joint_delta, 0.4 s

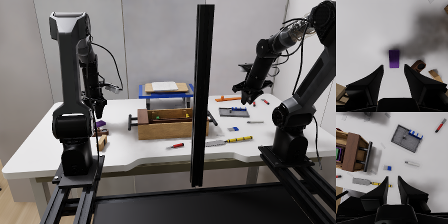R joints 8 67 -33 1 40 -8, 229 -270 132, 32 8 -94, 26 -97 0, 22. L joints 2 112 -67 0 50 52, 349 317 55, 0 1 -100, -77 -64 0, 51. Camera -617 126 475, 91 -10 -40, -11 -99 0

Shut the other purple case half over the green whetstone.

R500500500500500500499 L493528516504457491501
